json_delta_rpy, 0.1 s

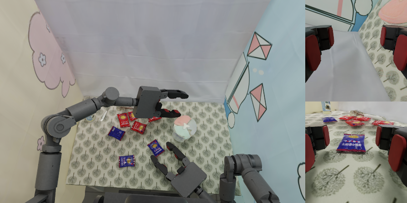R 374 -24 45, 70 68 -20, 69 -72 0, 106. L 617 -126 212, 24 -87 -43, -51 27 -82, 106. Camera 37 11 1261, 49 3 -87, 6 -100 0

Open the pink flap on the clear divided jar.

{"left": {"position": {"x": -3.7, "y": -2.4, "z": 3.4}}}
